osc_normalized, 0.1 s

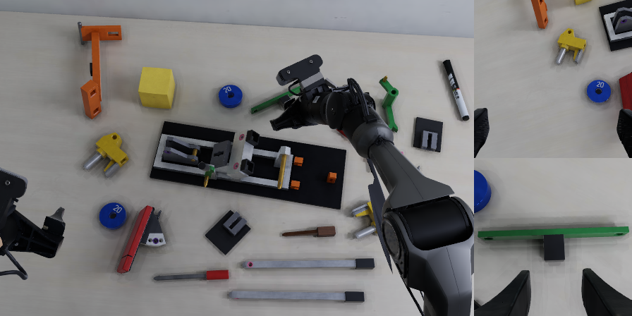R 520 -81 54, 47 31 -82, 55 -84 0, 39. L 205 310 256, 65 3 -76, -21 -95 -21, 100. Camera -1 -14 951, 40 4 -91, 10 -99 0

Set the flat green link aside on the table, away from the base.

[0.000, 0.000, 0.000, 0.000, 0.000, 0.000, 0.23, 0.000, 0.000, 0.000, 0.000, 0.000, 0.000, -1.00]
